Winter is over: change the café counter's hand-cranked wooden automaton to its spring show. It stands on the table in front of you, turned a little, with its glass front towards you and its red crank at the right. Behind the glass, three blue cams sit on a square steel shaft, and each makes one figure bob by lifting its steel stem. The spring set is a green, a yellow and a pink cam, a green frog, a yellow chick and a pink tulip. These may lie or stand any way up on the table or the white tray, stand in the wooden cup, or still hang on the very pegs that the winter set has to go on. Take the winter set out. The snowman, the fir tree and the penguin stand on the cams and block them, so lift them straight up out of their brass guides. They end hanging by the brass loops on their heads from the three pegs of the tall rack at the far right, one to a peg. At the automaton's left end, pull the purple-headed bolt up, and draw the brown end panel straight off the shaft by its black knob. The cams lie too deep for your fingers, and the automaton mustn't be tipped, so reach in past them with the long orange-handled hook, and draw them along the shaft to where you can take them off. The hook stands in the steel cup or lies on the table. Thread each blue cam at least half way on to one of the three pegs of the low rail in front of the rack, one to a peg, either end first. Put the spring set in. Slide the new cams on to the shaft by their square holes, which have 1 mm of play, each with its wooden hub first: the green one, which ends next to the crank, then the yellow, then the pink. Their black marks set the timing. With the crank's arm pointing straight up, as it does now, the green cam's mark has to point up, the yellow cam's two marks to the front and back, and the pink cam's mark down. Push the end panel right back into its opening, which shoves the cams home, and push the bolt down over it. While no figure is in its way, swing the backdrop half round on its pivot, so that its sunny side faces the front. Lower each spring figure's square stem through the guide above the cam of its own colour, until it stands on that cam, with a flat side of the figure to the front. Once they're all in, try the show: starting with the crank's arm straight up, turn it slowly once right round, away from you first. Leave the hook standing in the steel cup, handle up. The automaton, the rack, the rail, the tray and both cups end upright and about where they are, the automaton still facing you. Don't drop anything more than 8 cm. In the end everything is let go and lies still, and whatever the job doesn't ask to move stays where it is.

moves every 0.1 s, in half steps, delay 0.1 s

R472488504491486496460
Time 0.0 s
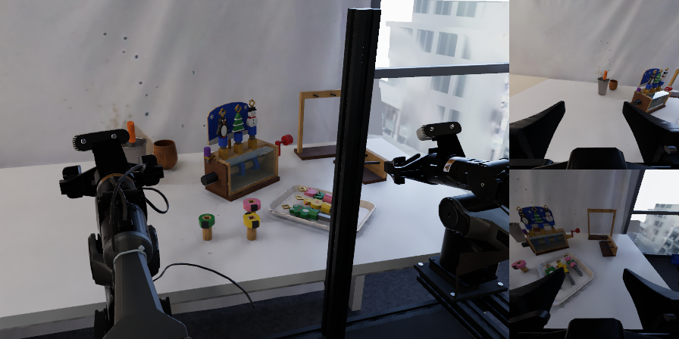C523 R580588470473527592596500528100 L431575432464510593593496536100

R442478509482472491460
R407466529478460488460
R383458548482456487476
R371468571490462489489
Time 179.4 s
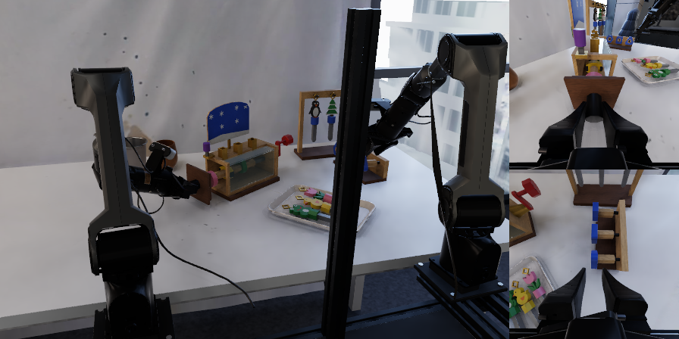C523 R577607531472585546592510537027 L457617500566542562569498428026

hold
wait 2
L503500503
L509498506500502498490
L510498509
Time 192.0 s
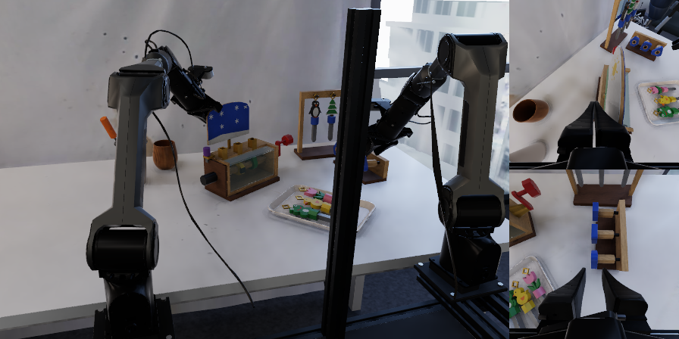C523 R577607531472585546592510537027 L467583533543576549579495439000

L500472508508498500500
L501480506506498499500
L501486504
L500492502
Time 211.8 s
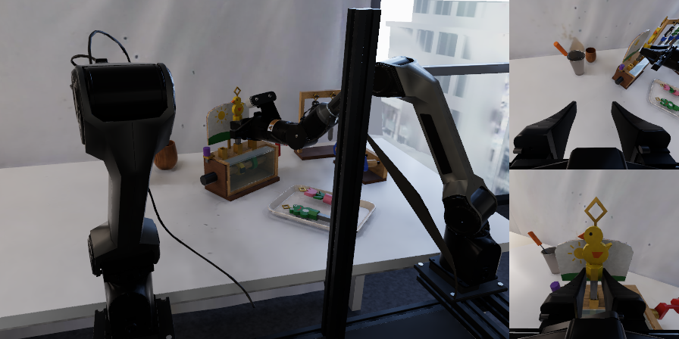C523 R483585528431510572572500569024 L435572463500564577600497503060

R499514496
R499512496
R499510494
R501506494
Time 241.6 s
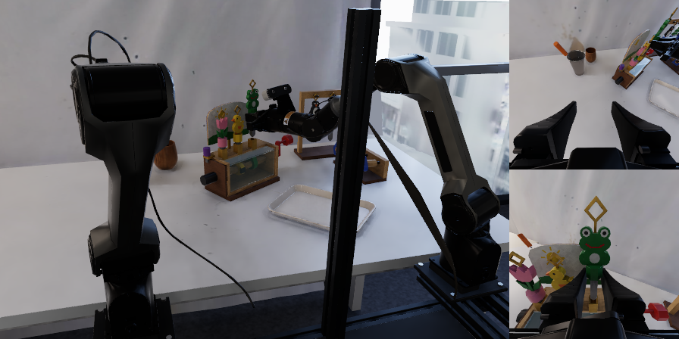C523 R493582538430508571571499570024 L435572463500564577600497503060

R499526496
R499522498
R499514498
R499508498
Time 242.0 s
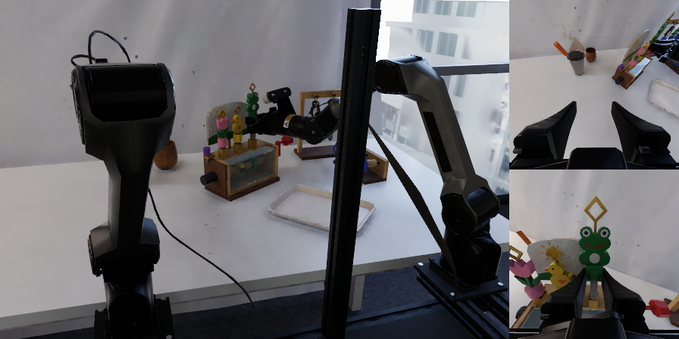C523 R493584537430509571571500570024 L435572463500564577600497503060

R499506498
R499506498
R500506498
R500506498
R500506498
R500506500
R500506500
R500504500
R500504500
R500504500
R500504500
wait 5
R500506500
R500510498
R500516498
R500522498
R501528496
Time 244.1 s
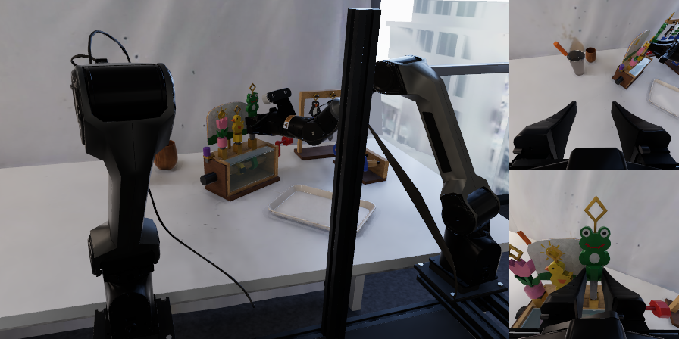C523 R493584537430509571571500571024 L435572463500564577600497503060

R501530496
R501532496
R501532496
R501530496
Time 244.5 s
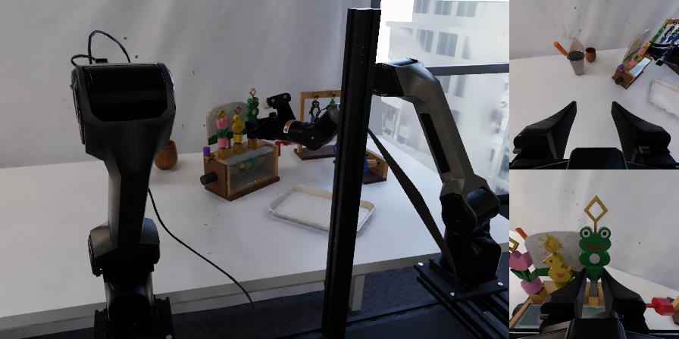C523 R493588537430509571571499571024 L435572463500564577600497503060

R501524496
R501524496
R499524496
R499524498
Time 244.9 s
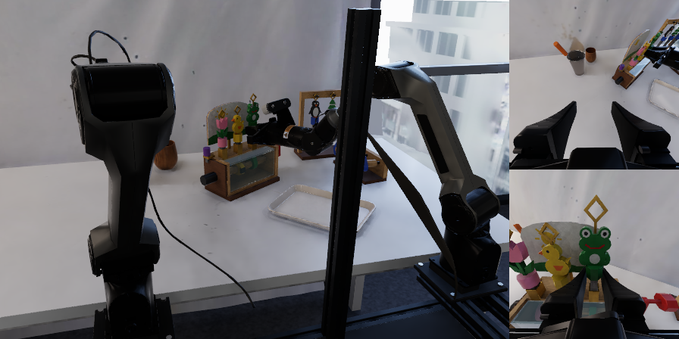C523 R493591537430509571571499571024 L435572463500564577600497503060

R500526498
R500528500
R500530500
R499530498
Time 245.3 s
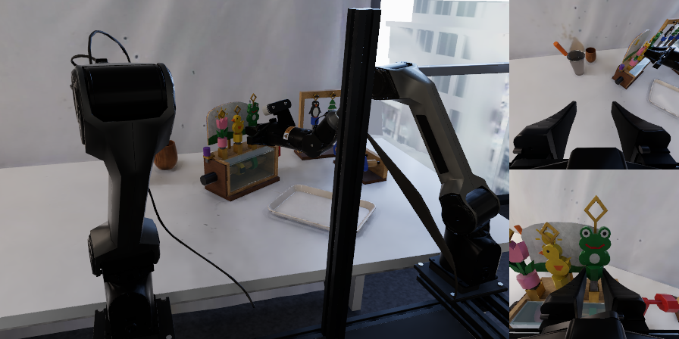C523 R493591537430507571571500571024 L435572463500564577600497503060

R499528498495500497490
R500528498495500497490
R500528500495500497490
R500528500495500495514
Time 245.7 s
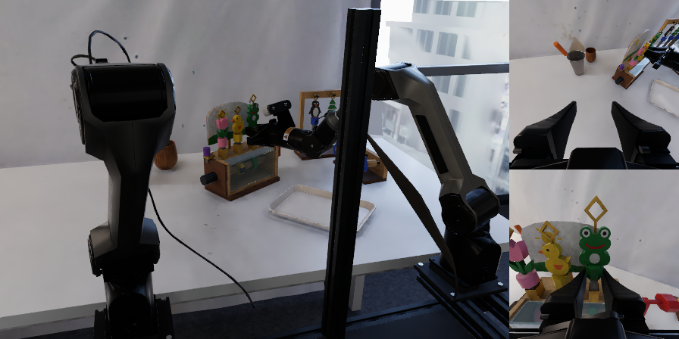C523 R493591538430507571571500571024 L435572463500564577600497503060

R500526498495500495514
R500524498495500497511
R500494500
R499466504507500506500
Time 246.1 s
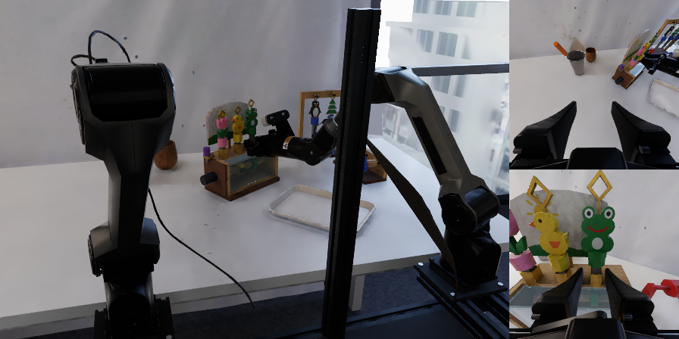C523 R493600536430514570571500571036 L435572463500564577600497503060

R499464506507500506500
R499466506507500506500
R513468491507500506500
R530472479505500503500
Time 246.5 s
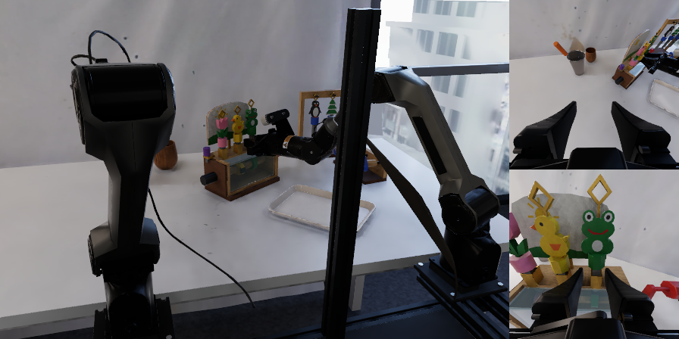C523 R493598536430513570571500571036 L435572463500564577600497503060

R553484461498504501500
R570498451490508500500
R576508465468520503516
R578512486450532504516
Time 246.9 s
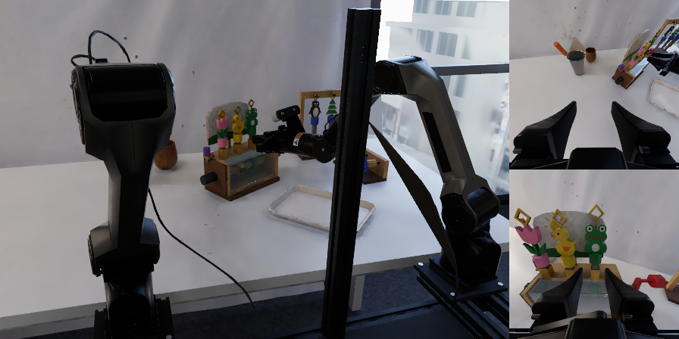C523 R501595530431513571572502570040 L435572463500564577600497503060

R576516508436540511508
R575524514429544513500
R571530521427546519500
R566528526431546522500
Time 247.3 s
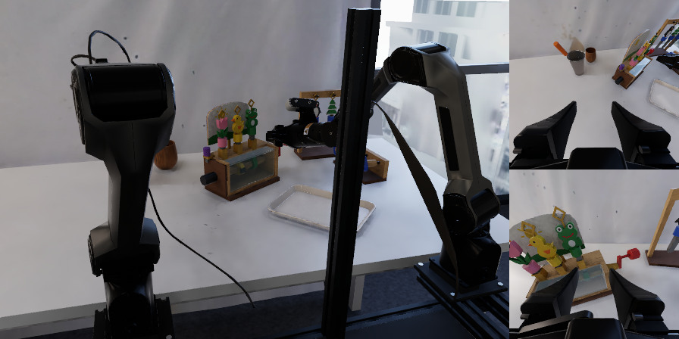C523 R512595531445533577584526548052 L435572463500564577600497503060

R555522534433544529500
R548520539435544531500
R540518547434542535500
R533520551435540538500
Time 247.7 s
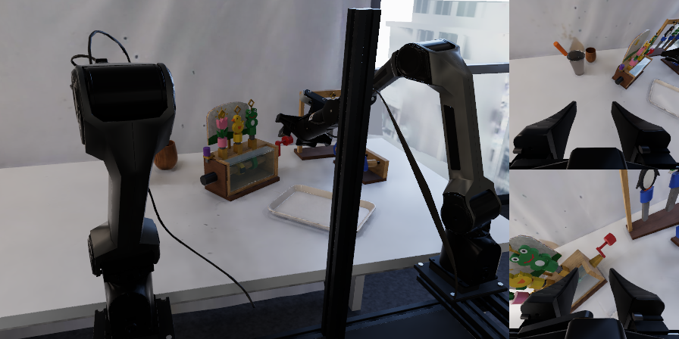C523 R521597538458553574585551512052 L435572463500564577600497503060

R527528556434538542500
R523534559434536544500
R517532558438530544500
R511530556444524544500
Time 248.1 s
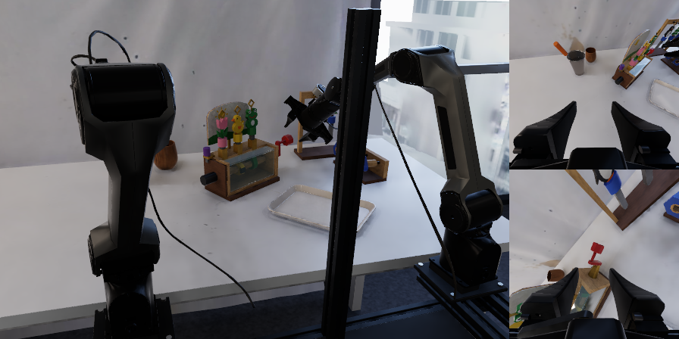C523 R525597549460565564569568475052 L435572463500564577600497503060

R506526543457516535500
R505524532464512528500
R501522513476506515500
R498520500486502507500
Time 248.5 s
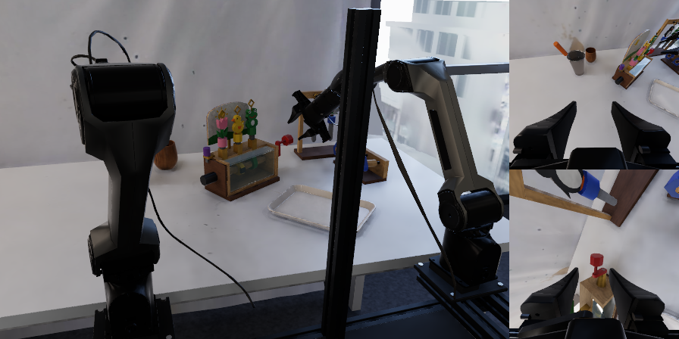C523 R527599558453569555551572453052 L435572463500564577600497503060

R498520493491498502500
R499518494494498501500
R499518494494498501500
R499520494494498501500
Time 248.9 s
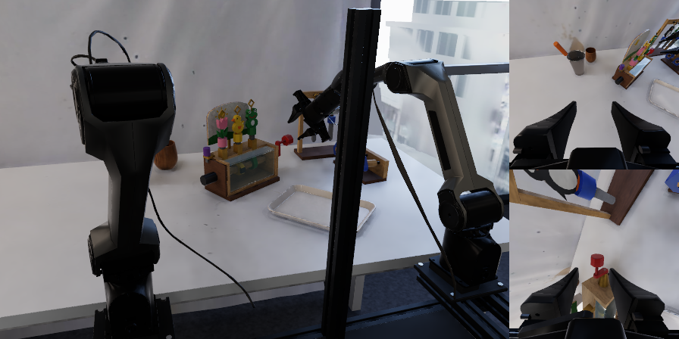C523 R527599558452570554549572451052 L435572463500564577600497503060

R501516496494498499500
R500512498
R502504500
hold
